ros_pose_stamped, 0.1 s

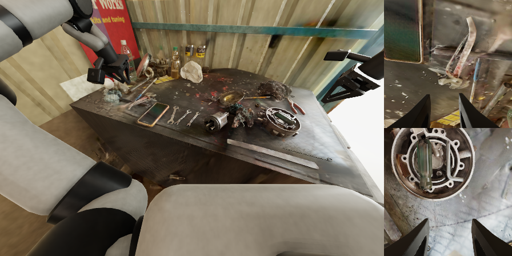R 404 -395 172, 23 20 -95, 64 -77 0, 39. L 538 334 170, 29 -6 -95, 19 98 0, 25. Base. Camera 64 59 373, 70 0 -71, 0 -100 0
right_pose: {position: {x: 0.4035, y: -0.3946, z: 0.1720}, orientation: {x: -0.928, y: -0.338, z: -0.146, w: 0.055}}
right_gripper: {position: 0.0386}
left_pose: {position: {x: 0.5377, y: 0.3341, z: 0.1702}, orientation: {x: 0.095, y: 0.984, z: -0.017, w: 0.150}}
left_gripper: {position: 0.0247}
base: {forward: 0.0000, left: 0.0000, turn_left: 0.000}

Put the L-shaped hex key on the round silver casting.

finished: true
